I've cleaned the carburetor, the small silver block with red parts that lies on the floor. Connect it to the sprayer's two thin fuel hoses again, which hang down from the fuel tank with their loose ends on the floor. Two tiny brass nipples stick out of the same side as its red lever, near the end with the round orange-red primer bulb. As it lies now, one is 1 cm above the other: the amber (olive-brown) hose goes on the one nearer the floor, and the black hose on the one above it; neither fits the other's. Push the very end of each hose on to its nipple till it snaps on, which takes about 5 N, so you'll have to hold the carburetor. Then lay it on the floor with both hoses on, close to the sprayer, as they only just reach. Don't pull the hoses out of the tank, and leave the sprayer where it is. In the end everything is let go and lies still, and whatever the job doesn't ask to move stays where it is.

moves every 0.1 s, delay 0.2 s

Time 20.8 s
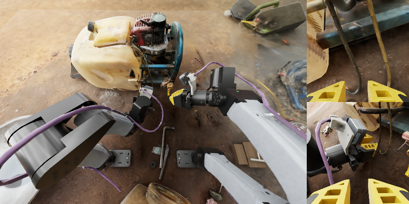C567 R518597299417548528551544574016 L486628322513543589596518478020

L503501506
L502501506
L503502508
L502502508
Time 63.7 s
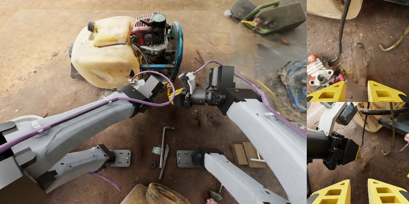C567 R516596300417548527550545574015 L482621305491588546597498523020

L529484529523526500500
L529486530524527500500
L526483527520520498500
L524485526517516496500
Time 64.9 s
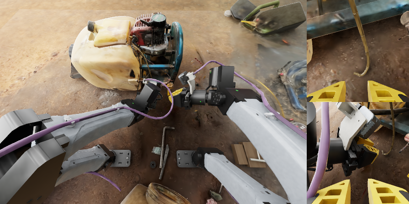C567 R516596300417548527550545574015 L491625317512572568597506477020

L512492513507506495500
L512488512507505495500
L512488511506504495500
L511490510505503495500
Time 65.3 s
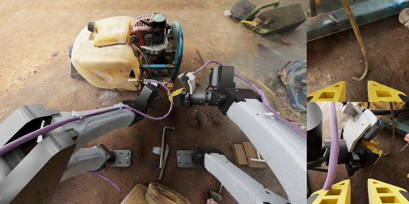C567 R516596300417548527550545574015 L492627318514570570596507473020

L510490510505503495500
L509491509505503495500
L507491508504502496500
L506493505503501497500
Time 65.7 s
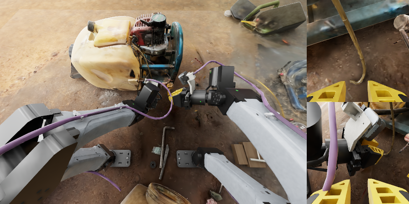C567 R516596300417548527550545574015 L494626319517569571596506471020

L503497502
L502498501
hold
hold
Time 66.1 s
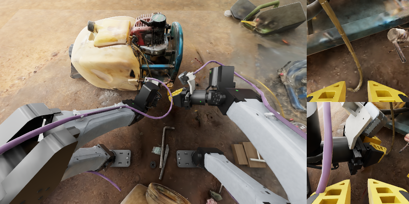C567 R516596300417548527550545574015 L495624321520566572595504470020

hold
L502505504
L504509509
L505511512
L506506514
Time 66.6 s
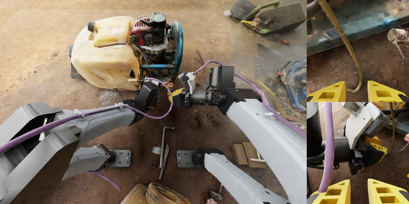C567 R516596300417548527550545574015 L495626321520566572595504470020

L507499516503500498500
L507494514504500497500
L506494513503500498500
L505496512503500498500
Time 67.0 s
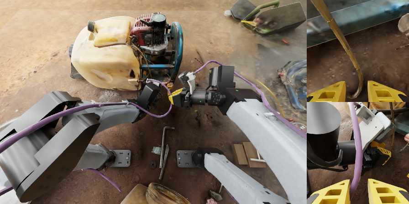C567 R516596300417548527550545574015 L496631322518568571595505470020

L505498512
L505500512
L505498511
L504495510
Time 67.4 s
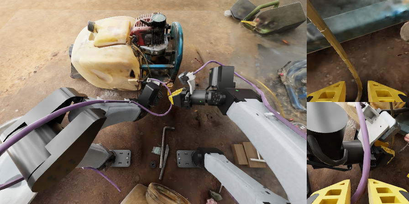C567 R516596300417548527550545574015 L497632325519567571595505470020

L503493508
L503493507502500499480
L503494506501500499480
L502494506501500499494
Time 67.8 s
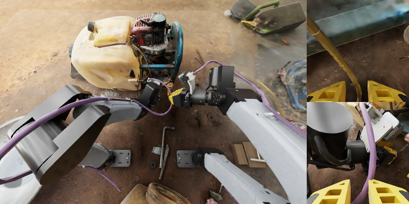C567 R516596300417548527550545574015 L497633326519567572595504470020

L501496504
hold
hold
hold
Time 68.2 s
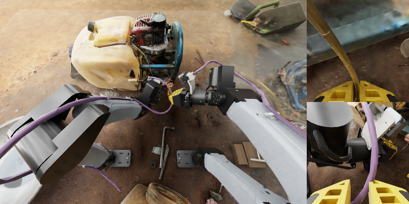C567 R516596300417548527550545574015 L498631327520566572595504470003

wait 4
R497504499505500495500 L499490489494501502498
R495507497511500491500 L499479479488502503498
R494509496511501490500 L499475478488502503498
R493516493511501488500 L498467473486503502498
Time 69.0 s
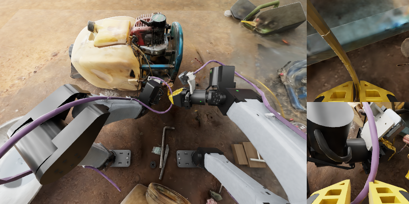C567 R517596300418549529551541575015 L498631327519569570595505469003

R494521494511503486500 L494472467481503504498
R493524494514503484500 L489478461476504506498
R494523496516504483500 L484479460475504507498
R495522499517505482500 L478484460474504507498
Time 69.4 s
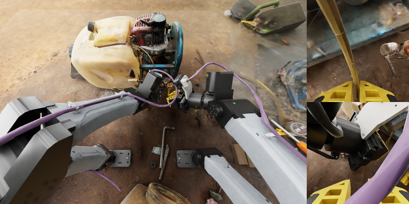C567 R514597298423553536553522582015 L498621323520577561594503466003

R497521501518506482500 L473488461473503508498
R498521502518507482500 L470488463473504508497
R499520503519507482500 L471487463473505508498
R499519503520507481500 L472488463473506507498
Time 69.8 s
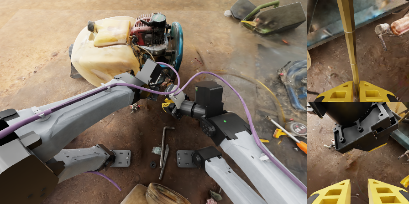C567 R510602294432557545554497584015 L494614316517589543593500463003

R500517504521507481500 L472490462472506508498
R501516505523508481500 L478499467477505507498
R502515506524508481500 L486505471483504505498
R502513506524508482500 L491508475488503504498
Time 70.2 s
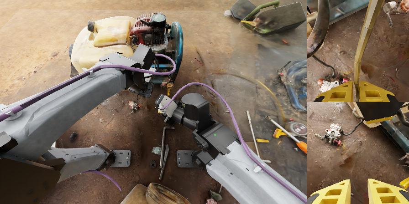C567 R506607292441559555551473582015 L487608311514596524592497461003

R502509507525508482500 L494506482492502503498
R501507507525509482500 L495505486493501502497
R500508507525509482500 L496505488494501502497
R499506506525509482500 L497504490495501501498
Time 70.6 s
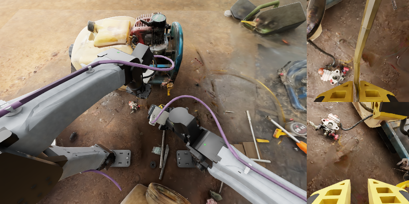C567 R503611290450555567543449574015 L485608308512598517591496459003

R499503506526509483500 L498503493497500501498
R496496506526509484500 L499503496
R494492506527509486500 L499503498
R491488505527508486500 L499502498
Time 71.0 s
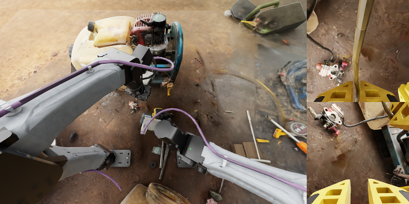C567 R499615288460549577530427562015 L485608305511599513591495458003

R489484504527508487500 L500502499
R486480504527508487500 L500502499
R482476504526508488500 L500502499
R480473504526507489500 L500502499
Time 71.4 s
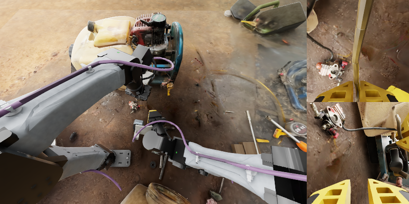C567 R494616288467539586516412546015 L485608305511599513591495458003

R482475504524507490500 L500502499
R489480503519507492500 L500502499
R493482504515506495500
R495483504512505497500
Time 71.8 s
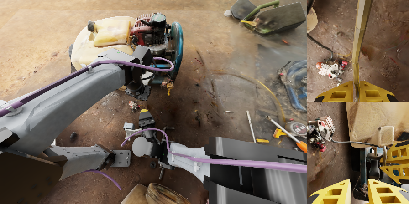C567 R485612288472521594500402522015 L484609305511599512591495458003

R495488503509505497500
R496492503508504496500
R497494502506504496500
R498497502506504496500
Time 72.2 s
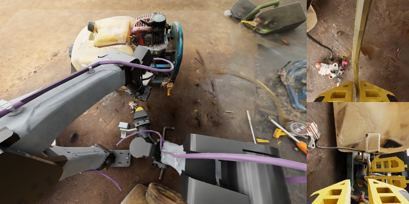C567 R481608290474512596497401511015 L484609305511599512591495458003

R498498502505504496500
R498500502504504496500
R501501501503504497500
R504502500502503498500
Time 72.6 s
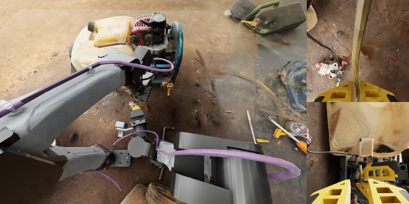C567 R478606291474508596493400506015 L484609305511599512591495459003

R506505499501503498500
R506506499501503499500
R506507498500503499500
R506507499500503499500
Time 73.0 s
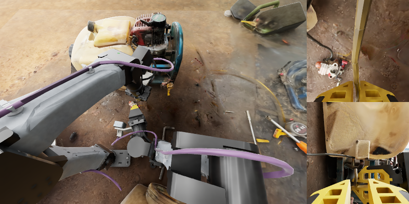C567 R477604291475506597493400504015 L484609305511599512591495459003

R506506499500503499500
R505504499
R503503499
R502502498
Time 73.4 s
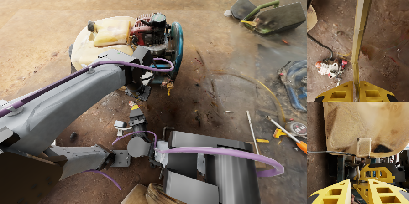C567 R478605291477505597492400504015 L484609305511599512591495459003

R501502498
R501503499
R501502499
hold
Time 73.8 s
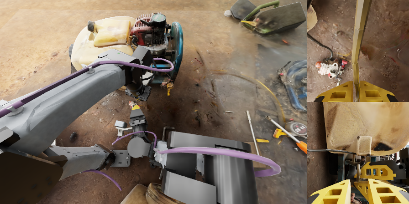C567 R479606291478505597493400504015 L484609305511599512591495459003

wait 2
R500501508500504499500
R500501514500508499500
R500501518501510499500
R499499519501511500500
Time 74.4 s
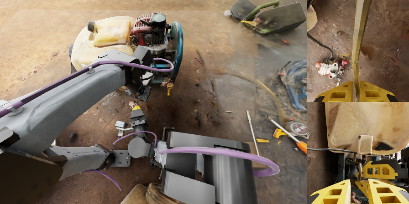C567 R479606291478505597492400504015 L484609305511599512591495459003

R501499515500509500500
R501497512500506500500
R500498512500504499500
R499498514
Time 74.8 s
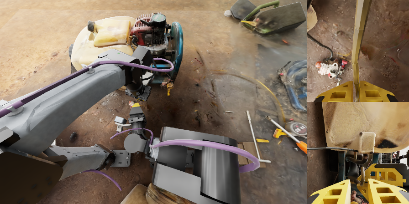C567 R479607295486505599492400504015 L484609305511599512591495459003

R497499515
R495499514
R495500511
R494500508
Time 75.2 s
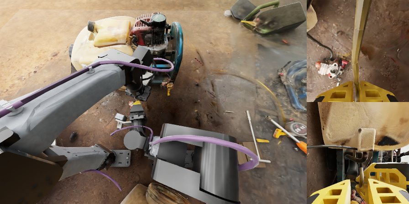C567 R480606297490504599493400504015 L484609305511599512591495459003

R494500506
R493500505
R493499505
R493499505
R494500504
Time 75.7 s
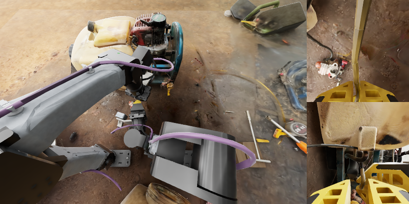C567 R480607298491504599493400504015 L484609305511599512591495459003

R497501503
R499502501
hold
hold
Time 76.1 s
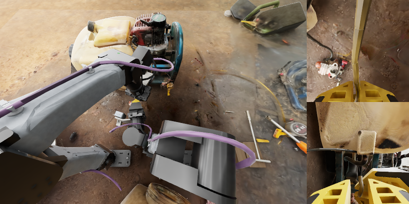C567 R479606299490505599492400504015 L484609305511599512591495459003

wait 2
R500498500
R501497500
R501497501500500501486
R500497500500500501486
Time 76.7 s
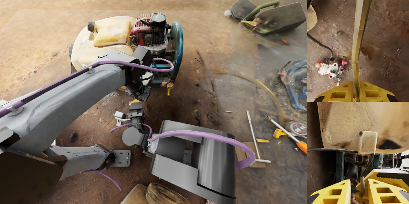C567 R479607300490505599491401504015 L484609305511599512591495459003

R501497500
R501497500
R501497500
R501497500
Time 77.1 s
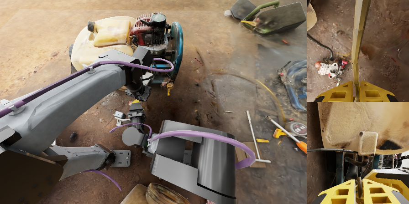C567 R479607300490505599491401504004 L484609305511599512591495459003

R501497500
R501497500
R501497500
R501497500
R501497500
R501497500
R501498500
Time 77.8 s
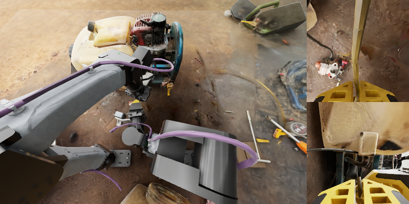C567 R479607300489506599490401505004 L484609305511599512591495459003

R501498500
R501498500
R501498500
R501498500
R501498500
R501498500 L500499500500500500517
L500499500500500500517
L500499501500500500513
